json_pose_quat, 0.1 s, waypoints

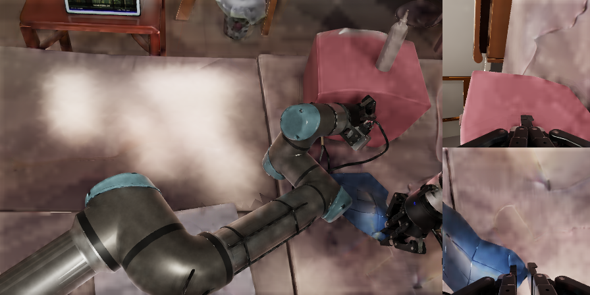R 362 -426 128, 0 14 -99, -100 5 1, 17. L 690 -475 150, 42 -82 -38, -18 34 -92, 0. Camera 47 31 868, 59 -12 -80, -5 -99 11
{"right": {"position": [0.362, -0.426, 0.128], "rotation": [0.048, -0.686, 0.724, 0.054], "gripper": 0.017}, "left": {"position": [0.690, -0.475, 0.150], "rotation": [0.129, -0.199, 0.808, -0.540], "gripper": 0.000}}

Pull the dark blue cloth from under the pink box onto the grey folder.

{"right": {"position": [0.362, -0.427, 0.130], "rotation": [0.051, -0.687, 0.723, 0.052], "gripper": 0.000}, "left": {"position": [0.690, -0.475, 0.149]}}
